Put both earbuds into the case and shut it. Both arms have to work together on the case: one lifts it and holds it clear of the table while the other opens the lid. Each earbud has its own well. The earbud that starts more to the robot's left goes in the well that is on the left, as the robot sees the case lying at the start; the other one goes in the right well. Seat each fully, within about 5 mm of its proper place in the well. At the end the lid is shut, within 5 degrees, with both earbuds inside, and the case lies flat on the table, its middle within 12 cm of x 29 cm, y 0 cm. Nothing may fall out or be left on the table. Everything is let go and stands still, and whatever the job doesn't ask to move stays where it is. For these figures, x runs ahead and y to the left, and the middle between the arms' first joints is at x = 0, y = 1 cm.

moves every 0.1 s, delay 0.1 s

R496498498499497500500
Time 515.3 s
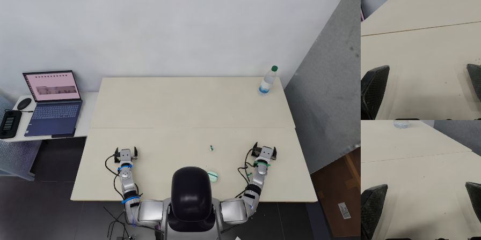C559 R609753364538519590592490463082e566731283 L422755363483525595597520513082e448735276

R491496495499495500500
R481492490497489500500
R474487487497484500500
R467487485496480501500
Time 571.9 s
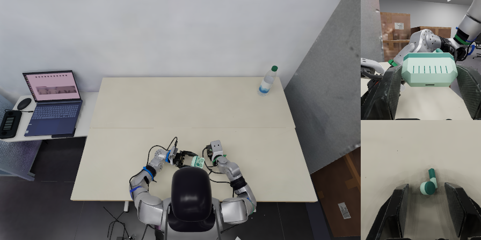C559 R536760361480565573597501526036e566730289 L514726330592473473472500404053e450724304

hold
hold
R500501500499501500472
R500500500499501500472
R500500500500501500485
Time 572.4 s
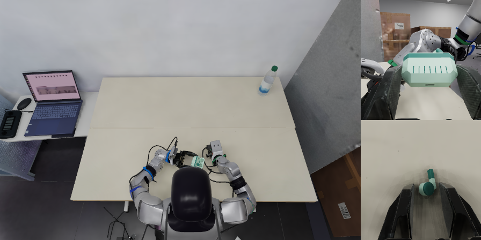C559 R536760361480566573597501526018e566730289 L514726330592473473472500404053e450724304

R502500500500500500491
R501500500500500500491
R500500500500500500491
hold
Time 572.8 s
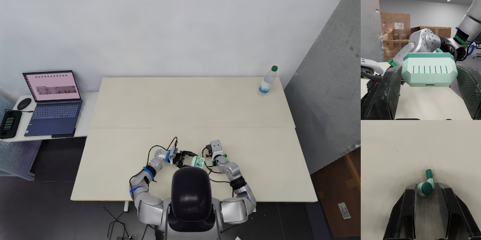C559 R536760361481566573597500526018e566730289 L514726330592473473472500404053e450725304

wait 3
R500495499 L499500501500497500490
R500489499 L498500501500495499490
R503480496498496499490 L496498501500490498490
R506474494496492498490 L495497501501486496490
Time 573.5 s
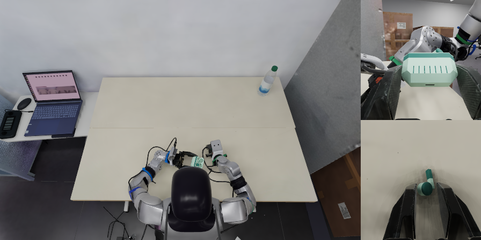C559 R536757361480566572596500526018e567728290 L514726330594472479477499403053e448725302

R510471490494487497490 L495496500501487496490
R510473486492484496490 L497495501502489497490
R513474483490482496490 L498496501501494498490
R512475482489481496490 L500497500
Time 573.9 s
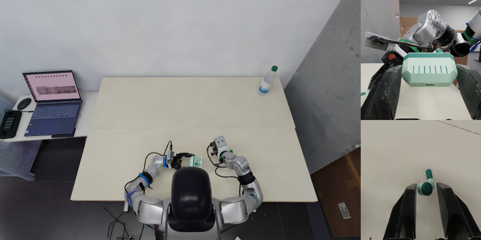C559 R542745357471573561589497545018e575718294 L512726331595469492491499400053e445726297

R511476482489481496490
R509477482489481496490e522452504
R502480481488481496490e516453505
R497482482488482497490
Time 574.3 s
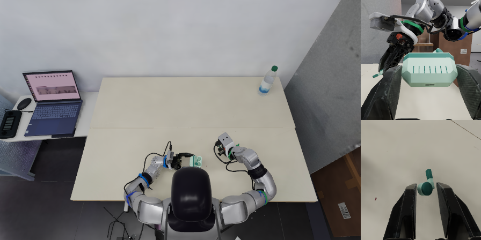C559 R545737352465581547578497563018e581705297 L512725331595469492492499400053e445726297

R493484482488482498490
R497485483489483496490
R498484485490484494490
R497484485489484494490
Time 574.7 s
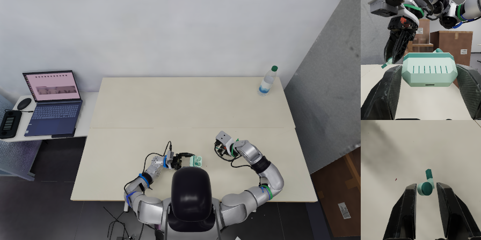C559 R540729346458586527559504580018e581693301 L512725331595469492492500400053e445726297

R493485486489484494490
R490487486489484494490
R484488487490485494490
R480489486490485494490
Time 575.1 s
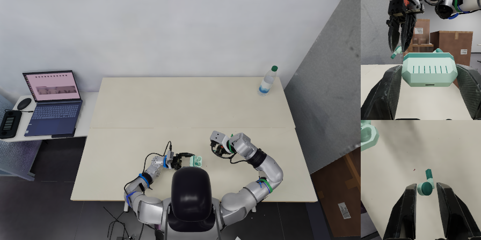C559 R535723341459591507539510592018e577684306 L512725331595469492492500400053e445726297

R478488487490485494490e479478518
R480489489491487494490e479478516
R486493493493491496490
R488497494493494498490
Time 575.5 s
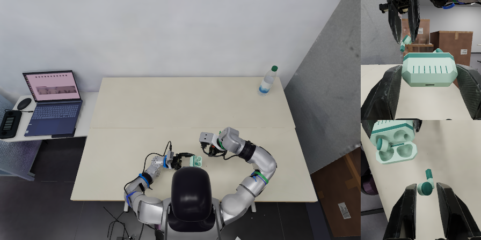C559 R527720336467594490521517596018e571678312 L512725331595469492492500400053e445726297

R488497496495495499490
R487496499498496499490
R491496501499498499490
R493498502
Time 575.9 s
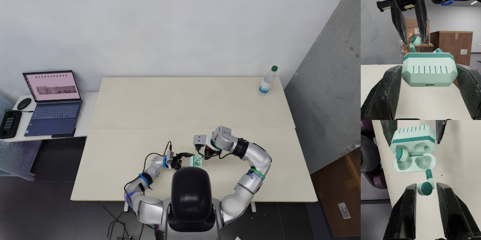C559 R522720333470594482513523596018e567677315 L512725331595469492492500400053e445726297

R495500503
R494501503e496495501
R492501502501501501490e496494501
R494500501
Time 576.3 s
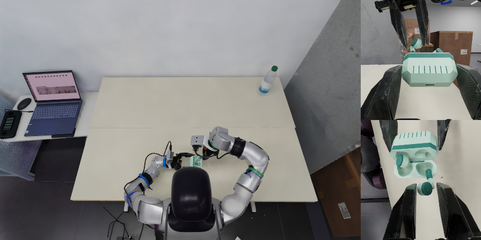C559 R520721333471594482513522597018e565677316 L512725331595469492492500400053e445726297

R495500502
R495499503
R496498503
R497497504
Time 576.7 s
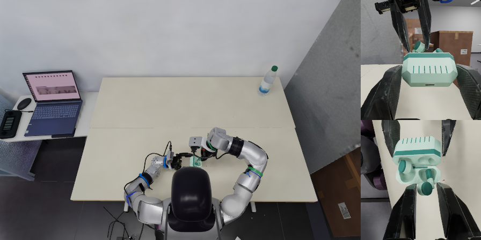C559 R519722333471594482513522597018e564676317 L512725331595469493492499400053e445726297

R497497504
R497497504
R498497504
R498496504
R498497503
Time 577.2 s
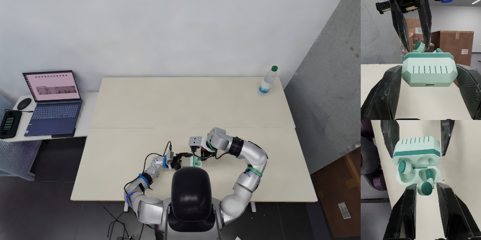C559 R519722333471594482514522596018e564676317 L512725331595469493493499400053e445726297

R498497502
R498498501
hold
hold
